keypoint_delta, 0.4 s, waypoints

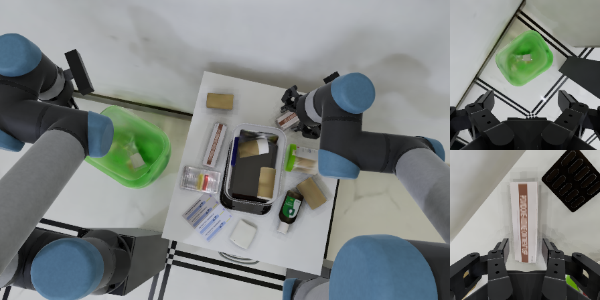R 167 970 272, -24 96 10, 52 22 -82, 44. L -359 918 288, 0 100 0, 40 0 -91, 85. Camera 1003, 0 98 19, 100 0 0

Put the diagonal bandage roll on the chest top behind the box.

R467383460553490558524505539 L500500500
